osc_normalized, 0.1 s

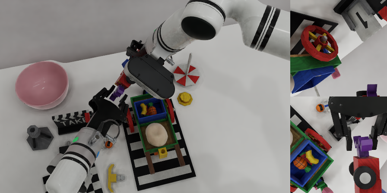R 512 -18 202, 40 22 -89, 61 66 44, 30. L 449 52 174, 79 -52 -34, 62 65 44, 30. Camera 111 68 804, 45 -11 -89, -25 -97 0

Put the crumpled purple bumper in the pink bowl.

[0.000, 0.000, 0.000, 0.000, 0.000, 0.000, 1.00, 0.014, -0.004, -0.003, 0.000, 0.000, 0.000, -0.01]
